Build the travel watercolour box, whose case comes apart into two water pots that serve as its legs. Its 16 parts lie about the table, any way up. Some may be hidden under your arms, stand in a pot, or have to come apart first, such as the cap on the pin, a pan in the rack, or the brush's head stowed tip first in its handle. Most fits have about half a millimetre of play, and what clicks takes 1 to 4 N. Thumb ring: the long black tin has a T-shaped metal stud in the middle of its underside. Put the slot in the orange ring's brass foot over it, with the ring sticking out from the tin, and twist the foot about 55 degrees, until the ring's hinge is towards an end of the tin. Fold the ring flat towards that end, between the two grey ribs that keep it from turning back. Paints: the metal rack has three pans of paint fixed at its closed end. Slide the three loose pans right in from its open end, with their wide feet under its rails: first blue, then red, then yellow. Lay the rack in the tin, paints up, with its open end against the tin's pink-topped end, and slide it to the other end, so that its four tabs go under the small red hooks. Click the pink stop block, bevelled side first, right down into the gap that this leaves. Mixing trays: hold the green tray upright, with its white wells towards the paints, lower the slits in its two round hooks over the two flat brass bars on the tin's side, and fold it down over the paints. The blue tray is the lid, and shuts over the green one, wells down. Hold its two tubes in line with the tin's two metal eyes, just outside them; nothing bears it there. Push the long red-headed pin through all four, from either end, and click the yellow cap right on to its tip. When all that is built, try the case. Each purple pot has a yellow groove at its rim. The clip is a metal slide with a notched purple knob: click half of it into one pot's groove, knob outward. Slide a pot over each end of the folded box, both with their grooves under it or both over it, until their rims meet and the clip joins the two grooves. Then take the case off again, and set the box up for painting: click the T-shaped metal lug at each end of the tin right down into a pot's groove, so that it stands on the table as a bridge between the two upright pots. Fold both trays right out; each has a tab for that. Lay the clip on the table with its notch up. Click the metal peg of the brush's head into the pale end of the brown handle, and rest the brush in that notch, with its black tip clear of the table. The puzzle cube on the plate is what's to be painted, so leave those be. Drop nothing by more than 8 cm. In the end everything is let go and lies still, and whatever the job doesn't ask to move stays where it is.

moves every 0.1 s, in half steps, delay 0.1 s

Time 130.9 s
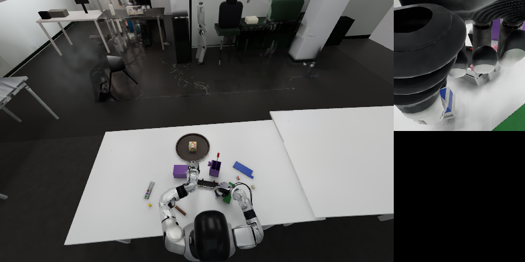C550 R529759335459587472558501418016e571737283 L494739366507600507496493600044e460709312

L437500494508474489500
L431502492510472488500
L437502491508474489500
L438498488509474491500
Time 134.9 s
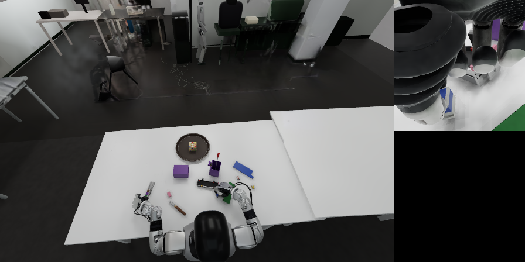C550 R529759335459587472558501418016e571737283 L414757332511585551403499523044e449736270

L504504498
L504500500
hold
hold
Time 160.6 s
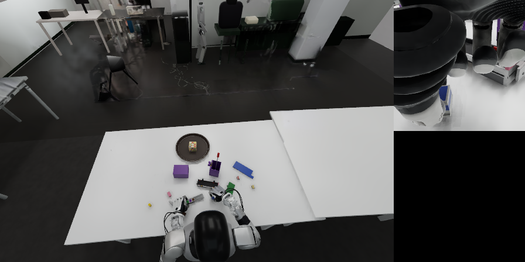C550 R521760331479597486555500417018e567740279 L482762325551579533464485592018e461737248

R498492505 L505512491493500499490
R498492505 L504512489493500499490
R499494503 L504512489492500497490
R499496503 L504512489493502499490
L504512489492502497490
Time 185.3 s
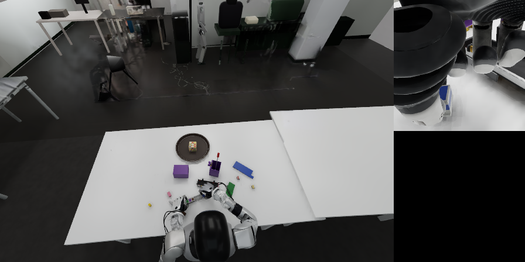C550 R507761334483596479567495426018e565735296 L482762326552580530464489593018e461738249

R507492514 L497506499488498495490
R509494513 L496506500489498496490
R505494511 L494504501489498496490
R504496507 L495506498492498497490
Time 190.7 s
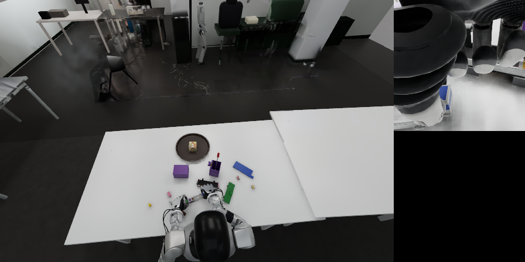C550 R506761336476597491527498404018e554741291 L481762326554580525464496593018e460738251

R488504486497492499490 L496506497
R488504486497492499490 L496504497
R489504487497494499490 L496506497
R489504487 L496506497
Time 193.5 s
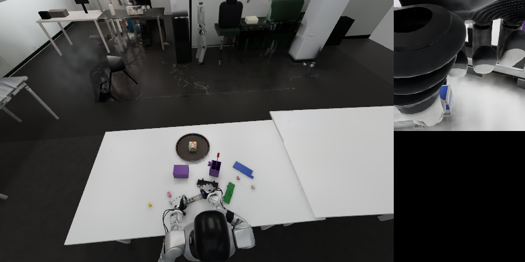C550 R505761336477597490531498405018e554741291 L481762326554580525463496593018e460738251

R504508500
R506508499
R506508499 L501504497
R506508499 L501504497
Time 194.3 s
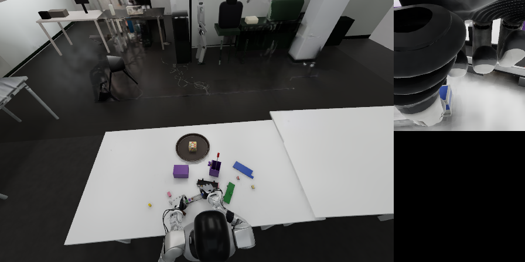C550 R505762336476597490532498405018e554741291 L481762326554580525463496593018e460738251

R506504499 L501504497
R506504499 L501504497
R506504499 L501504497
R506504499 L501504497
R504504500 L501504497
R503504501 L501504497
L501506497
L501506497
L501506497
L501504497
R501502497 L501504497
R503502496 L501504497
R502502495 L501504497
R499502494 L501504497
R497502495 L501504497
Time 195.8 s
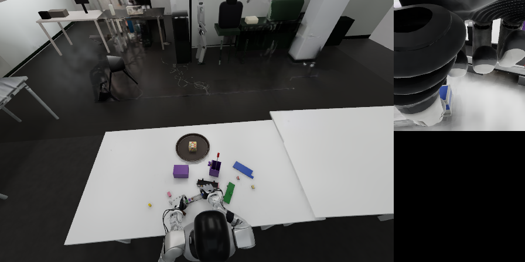C550 R505762336475596490530498405018e554741291 L481762326554580525463496593018e460738251

R496502496 L501506497
R496502497499496498490 L501506497
R496504500499494498490 L501504497
R495502498 L501504497
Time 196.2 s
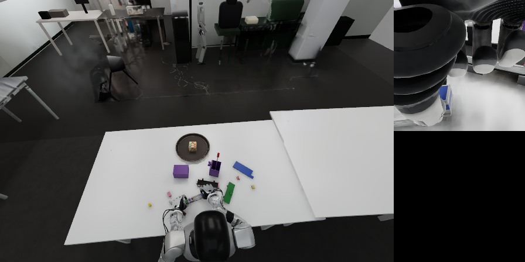C550 R505762336475596490530498405018e554741290 L481762326554580525463496593018e460738251

R493502495498500501490 L501504497
R495502494 L501504497
R495502494499504498490 L501504497
R493502495499500498490 L501506497
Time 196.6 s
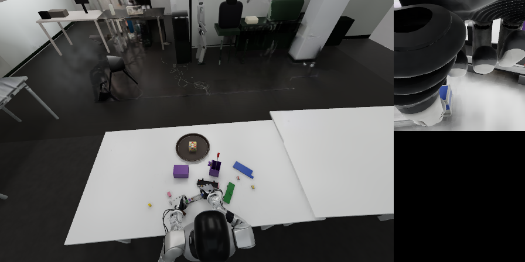C550 R505762336475596490530498404018e554741290 L481762326554580525463496593018e460738251

R491502495499496498490 L501506497
R491500495 L501504497
R488500495 L501504497
R488500495 L501504497
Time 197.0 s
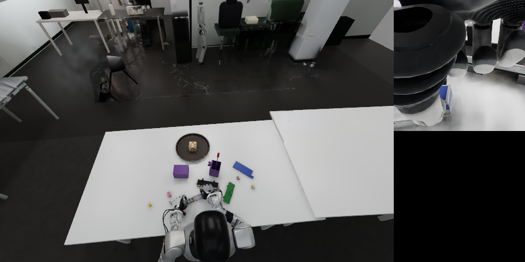C550 R505762336476596490529498404018e553742290 L481762326554580525463496593018e460738251

R488500493 L501506497
R488500493 L501506497
R488500495 L501504497
R490500494 L501504497
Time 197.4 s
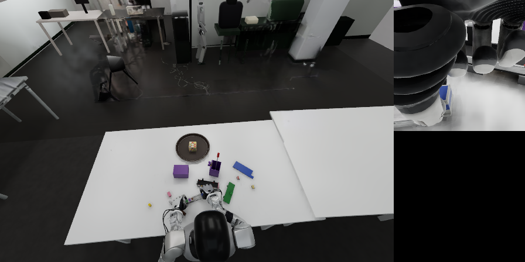C550 R505762336476597490528498404018e553741291 L481762326554580525463496593018e460738251

R490500494 L501504497
R488500493 L501504497
R490500494 L501504497
R490500494 L501504497
R490500494 L501506497
R490500494 L501506497
R490500494 L501504497
R489500492 L501504497
R490500494 L501504497
R488500495 L501504497
R491500495 L501504497
R492500497 L501504497
R490498498500490500490 L501506497
R490496498500486500490 L501506497
R489496496498488501490 L501504497
R489496496499492503490 L501504497
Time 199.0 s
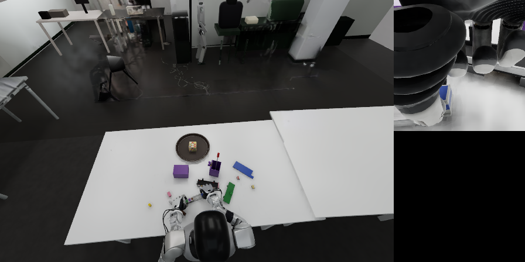C550 R505762336477597489532497405018e554741291 L481762326554580525463496593018e460738251

R489496496499500503490 L501504497
R488496495501508502490 L501504497
R488496495501508502490 L501504497
R488498495501506502490 L501504497
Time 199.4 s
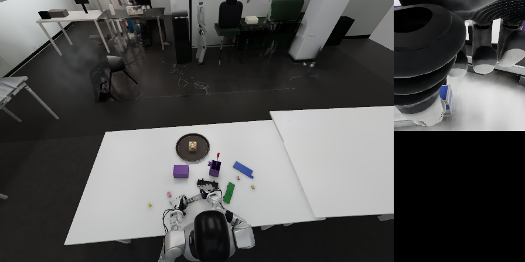C550 R505762336476597490529497404018e553741291 L481762326554580525463496593018e460738251

R487496495501492502490 L501504497
R485496496501482502490 L501504497
R484498495500484500490 L503506496
R486498494499492503490 L503506496
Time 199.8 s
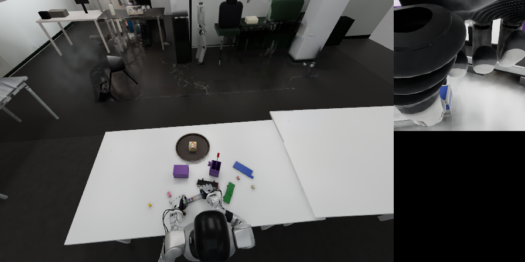C550 R505762336477597490530497405018e553741291 L481762326554580525462496593018e460738251

R486498494 L503504496
R486496494 L503504496
R486498494 L503504496
R488498493 L503506496
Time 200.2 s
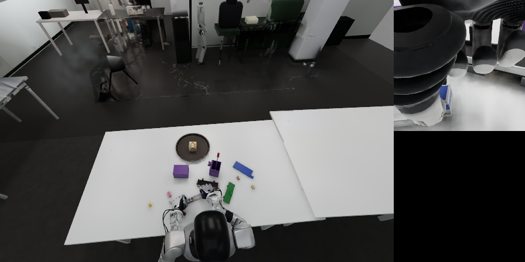C550 R504762336477597490530497405018e553741291 L480762326554580525462496592018e460738251

R488498493 L503506496
R488498493 L503504496
R488498493 L503504496
R488498493 L503504496
R488498493 L503504496
R488498493 L503504496
R488498493 L503506496
R488498493 L503506496
R488498493 L503504496
R491498495 L503504496
R496498500 L503504496
R499498503501496502490 L503504496
R504498503504496503490 L503504496
R505498502508498503490 L503506496
R503498501509498505490 L503506496
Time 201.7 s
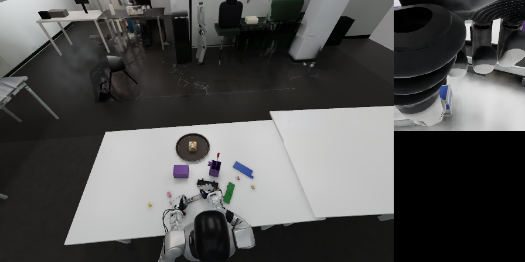C550 R505762336476596490532498405018e554741291 L480762326554580525462496592018e460738251

R503498501509500505490 L503504496
R504498503511500504490 L503504496
R501498502508500503490 L503504496
R499500503 L503504496
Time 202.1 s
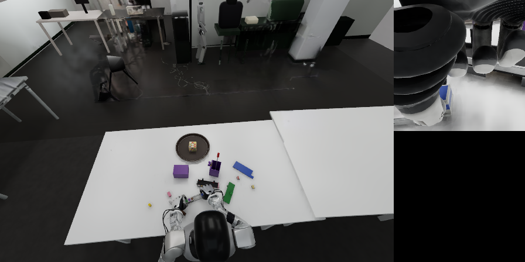C550 R505762336473596494532504405018e555742289 L480762326554580525462496592018e460738251

R499500503 L503504496
R496500502 L503506496
R496500500 L503506496
R494500501499500498490 L503506496
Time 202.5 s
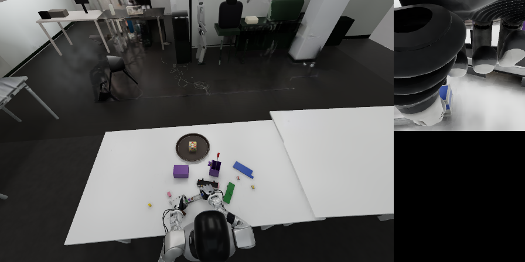C550 R505762336473596495532504405018e555742289 L480762326554580525462496592018e460738251

R494500501 L503504496
R494498501 L503504496
R493498499 L503504496
R493498499499498498490 L503504496
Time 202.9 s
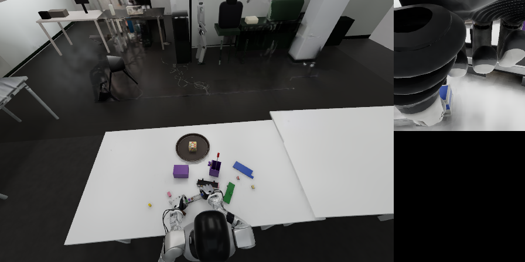C550 R504762336473596494531503405018e555742289 L480762326554580525462496592018e460738251

R490498498 L503504496
R490498498 L503504496
R487498497 L503506496
R487498497501496497490 L503506496
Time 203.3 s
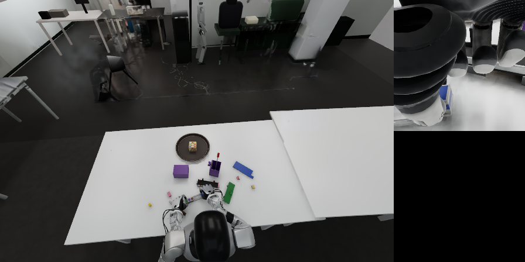C550 R504762336474596493530502405018e554742289 L480762326554580525462496592018e460738251

R487496497 L503504496
R487496497 L503504496
R487496497 L503504496
R489498496 L503504496
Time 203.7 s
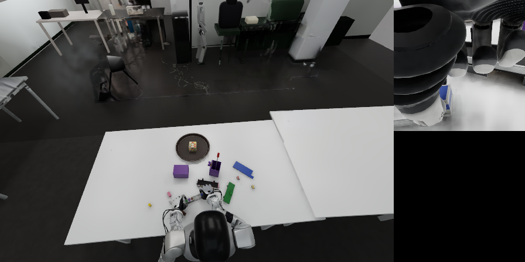C550 R504762336475597493530501405018e553742290 L480762326554580526462496592018e460738251

R489498496 L503504496
R489496496503494501490 L503506496
R489496496 L503506496
R489496496 L503504496
R489496496 L503504496
R489498496 L503504496
R489498496 L503504496
R489498496 L503504496
R489496496 L503504496
R489498496 L503506496
R489498496 L503506496
R492496497 L503504496
R495498498 L503504496
R495496498500496500514 L503504496
R495498498500496500513 L503504496
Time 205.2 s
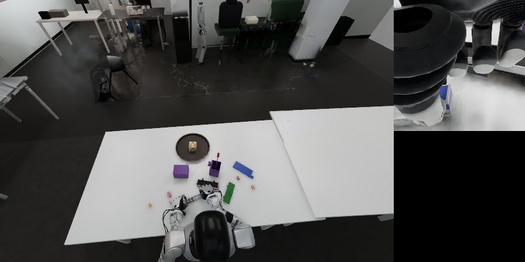C550 R504762336475597493531501405018e553742290 L480762326554580526462496592018e460738251

R495498498500496500509 L503504496
R495494503 L503504496
R496492504 L503506496
R496492504 L503506496
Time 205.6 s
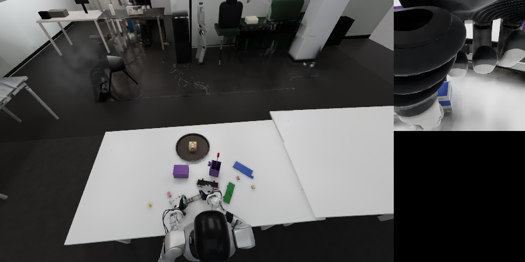C550 R504763335476597491532500405024e553742290 L480762326554580526462496592018e460738251

R496494504 L503504496
R504496507 L503504496
R511498513 L503504496
R516500514 L503504496
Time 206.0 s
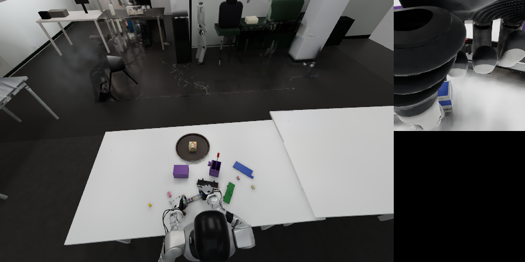C550 R504763335476597491533500406024e554742290 L480762326554580526462496592018e460738251

R521500516 L503504496
R525500519 L503504496
R530504521501506502500 L503504496
R520500517501506502474 L503506496
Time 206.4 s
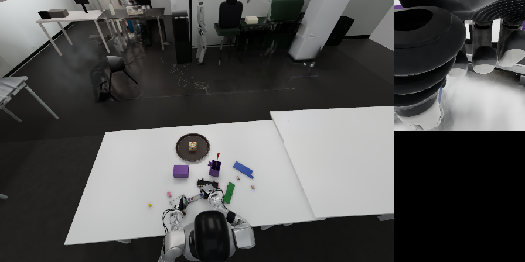C550 R506763337476597490535499406024e556741290 L480762326554580526462496592018e460738251

R508496512504504503474 L503506496
R505494511505504502500 L503504496
R504492509505504502500 L503504496
R503492510 L503504496
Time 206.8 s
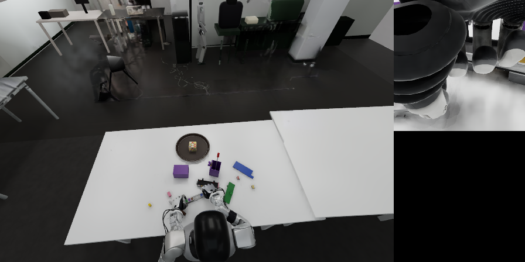C550 R508764337476596490534499406000e557741290 L480762326554580526462496592018e460738251

R503492510 L503504496
R496494506 L503504496
R489496501 L503506496
R485496496 L503506496
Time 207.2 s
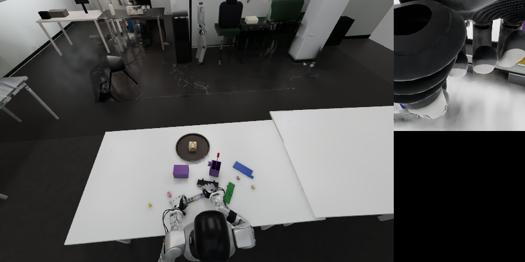C550 R508764338474596491533500405000e557741290 L480762326554580526462496592018e460738251

R483500493 L503504496
R489500496 L503504496
R489500496 L503504496
R487500497 L503504496
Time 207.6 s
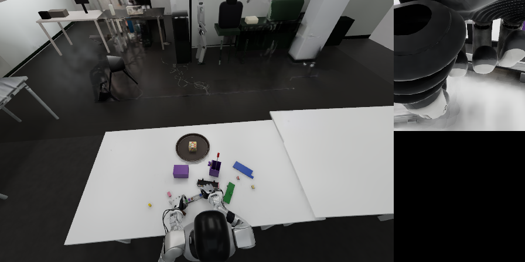C550 R505763337474596491532500405000e555741290 L480762326554580526462496592018e460738251

R487498497 L503504496
R487498497 L503504496
R485498496 L503506496
R487498497 L503506496
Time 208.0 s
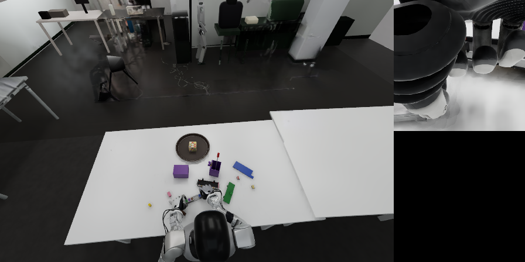C550 R503764336474596491532500405000e554742290 L480762326554580526462496592018e460738251

R494498501 L503504496
L503504496
R496498502 L503504496
R496498502 L503504496
R496498502 L503504496
L503504496
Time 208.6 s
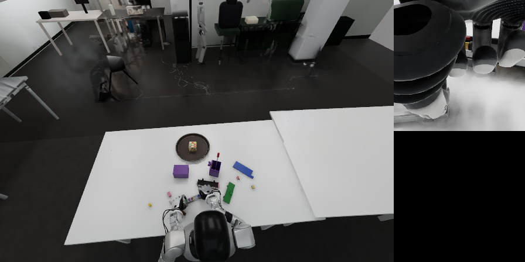C550 R502764336475596492532500405000e553742290 L480762326554580526462496592018e460738251

L503506496
L503506496
L503504496
L503504496
L503504496
L503504496
L503504496
L503506496
L503506496
L503504496
L503504496
R508498503 L503504496
R514496506 L503504496
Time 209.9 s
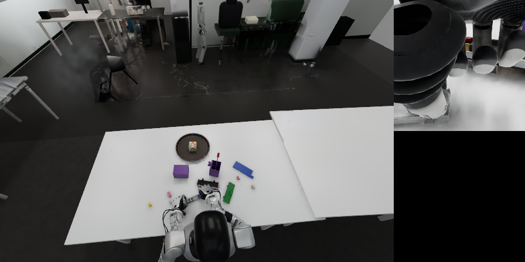C550 R502763336475597492532501405000e553742290 L480762326554580526462496592018e460738251

R517494507 L503504496
R511496504 L503506496
R511496504 L503506496
R512496505 L503504496
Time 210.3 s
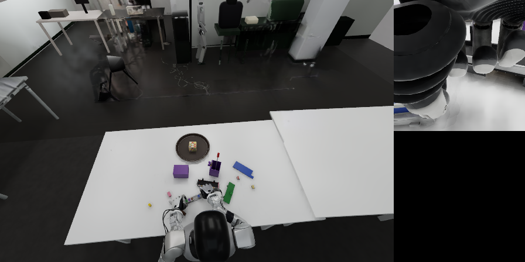C550 R505763337476597493532501405000e555741290 L480762326554580526462496592018e460738251

R514496506 L503504496
R514496506 L503504496
R508496503 L503504496
R503496501 L503504496
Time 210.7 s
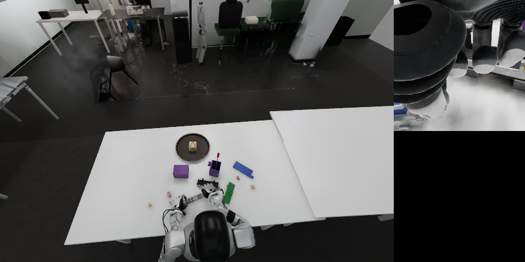C550 R507763338476597493533501405000e556741291 L480762326554580526462496592018e460738251

L503504496
L503506496
L503506496
L503506496
L503504496
L503504496
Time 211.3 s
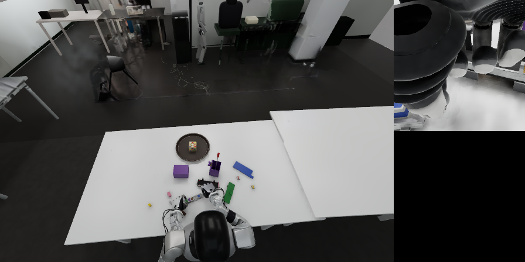C550 R507762338475596493533501405000e556741291 L480762326554580526462496592018e460738251

L503504496
L503504496
L503504496
L503504496
L503504496
R508486498500500500529 L503504496
R515470499501500497529 L503504496
R536460491501502488517 L503506496
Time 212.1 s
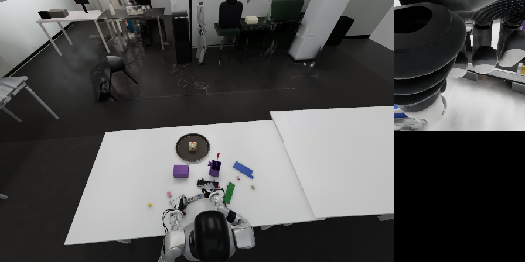C550 R507761338475596492533500406016e557741291 L480762326554580526462496592018e460738251

R554454487505506479500 L503506496
R546464489507506483500 L503504496
R547464490509504478500 L503504496
R556464492510506471500 L503504496
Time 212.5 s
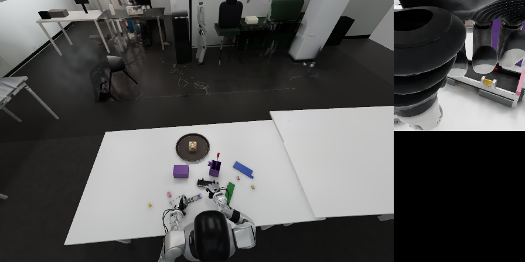C550 R515755335484598493531498405025e562739292 L480762326554580526462496592018e460738251

R547470495510506475500 L503504496
R544476498509506473500 L503504496
R551478504509508464500 L503506496
R559480511512508456500 L503506496497504499490
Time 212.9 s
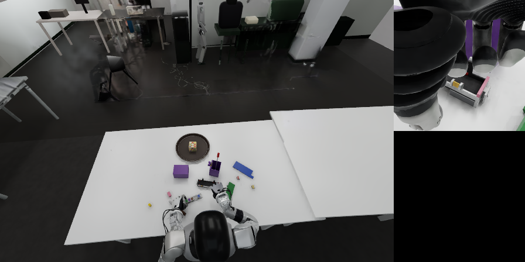C550 R524750334501600497528497404025e566736294 L480762326554580526462496592018e460738251

R558484514512508456500 L503504496498506501490
R556490519512510456500 L503504496498506501490
R554494524512510456500 L501504497498506501490
R553500530511510454500 L500504496497506499490
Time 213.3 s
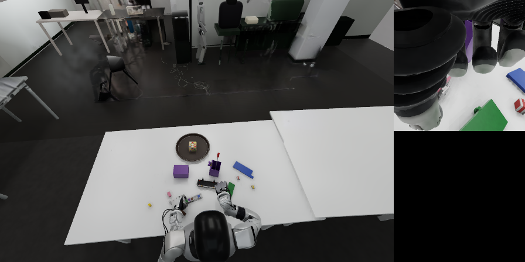C550 R534748336526596502523496403025e569733296 L480762326554580525463496593018e460738251

R553504534511510454500 L500504496497508499490
R551506540513510454500 L501502497497508499490
R553508543513510454500 L499502498497506499490
R552512550513510454500 L499502498498506501490
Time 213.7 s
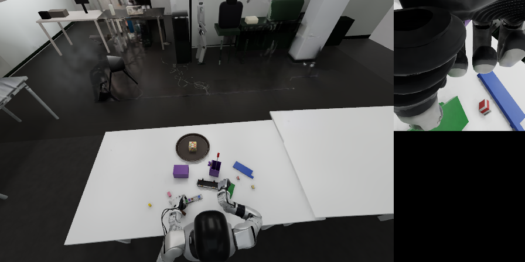C550 R542749341551586505518496402025e570731298 L481762326555580523467496594018e458738252

R552516555513510454500
R551520562513510454500 L499504498498506501490
R550522565512508456500 L499502498498506501490
R537516548509506469500
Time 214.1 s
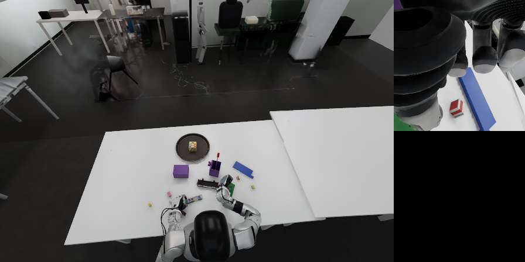C550 R550753351572569507513497401025e568730301 L480762326555581521470496595018e458737252

R532516542506506477500
R528512542508506480500 L499504498
R526512543506506481500e480486528
R525508537507504483500e483482529
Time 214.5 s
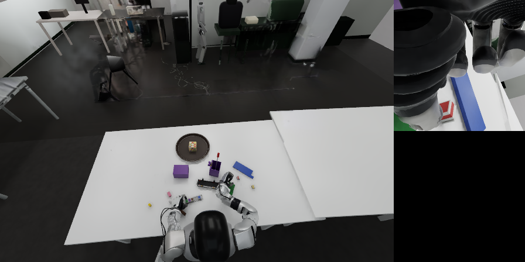C550 R555757358581558508510499401025e565730303 L481762326555581520471496596018e457737252

R522510527505504487500
R521512516502504490500
R517504516502504495500
R518500518504504496500
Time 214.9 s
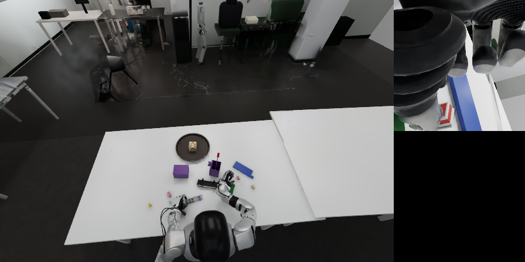C550 R557760362585552508509499400025e562728306 L481762326555581520471496596018e457737252

R515500517504504496500e493484517
R518498518504504496500e494482519
R518502513
R514502506
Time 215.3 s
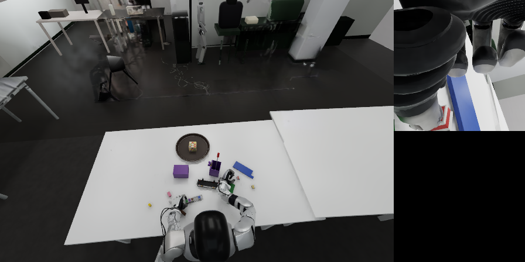C550 R559761364586551508509500400025e561727308 L481762326555581520471496596018e457737252

R508494507
R505492506
R505492506
R506490508
R506490508
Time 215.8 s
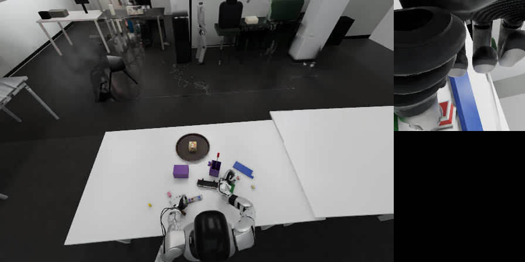C550 R560762364586550507509500400025e561727308 L481762326555581520471496596018e457737252

R504492504
R504496503
R503498501
hold
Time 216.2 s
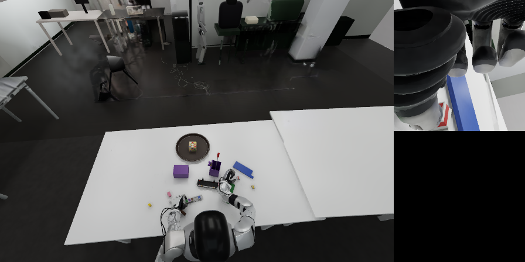C550 R560761365586550507508501400025e561727309 L481762326555581520471496596018e457737252

hold
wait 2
R513506503
R524512504
R521512501
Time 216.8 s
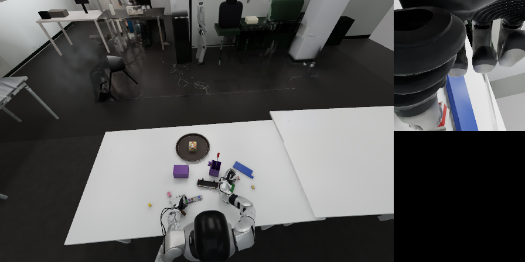C550 R561761365587549508508501400025e561727308 L481762326555581520471496596018e457737252

R520514499
R520514499
R519512497
R512508496
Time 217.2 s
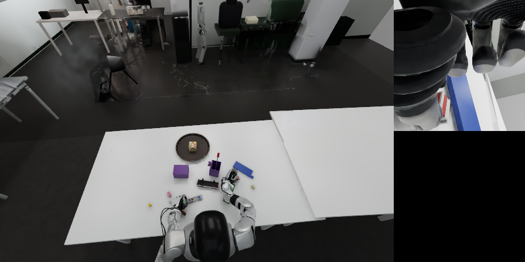C550 R565763366587549508508501400025e562727308 L481762326555581520471496596018e457737252

R505506497
R503506496500500500473
R503506496498500501473
R501504497498500501485
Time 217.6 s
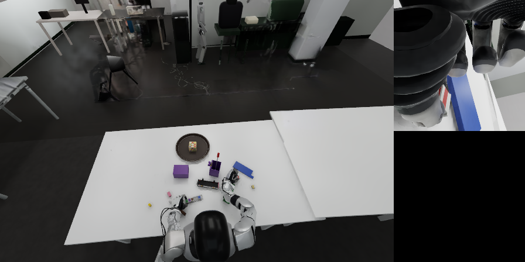C550 R566763366587549508508502400018e562727307 L481762326555581520471496596018e457737252

R501506497498500501485
R499504498498500501485
R499496498
R498488496
